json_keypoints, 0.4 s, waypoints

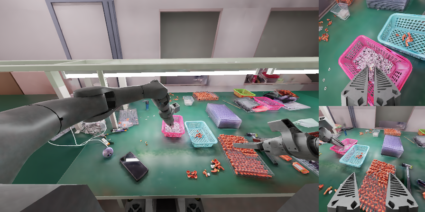R 166 -420 131, 71 18 -68, 25 -97 0, 118. L 410 -60 47, 40 -23 -89, -82 -53 -23, 19. Base. Camera -242 24 570, 88 0 -47, 0 -100 -1
{"right": {"points": [81.0, -442.6, 213.1, 148.4, -353.5, 131.2, 183.6, -487.4, 131.5]}, "left": {"points": [362.1, -32.5, 153.1, 393.7, -70.9, 42.2, 425.9, -50.0, 51.1]}, "base": [0.0, 0.0, 0.000]}

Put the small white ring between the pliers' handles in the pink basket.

{"right": {"points": [81.2, -442.7, 213.3, 148.4, -353.5, 131.3, 183.6, -487.4, 131.4]}, "left": {"points": [335.6, 13.4, 209.2, 365.9, -25.4, 97.8, 398.1, -1.5, 105.8]}, "base": [0.0, 0.2, 0.000]}
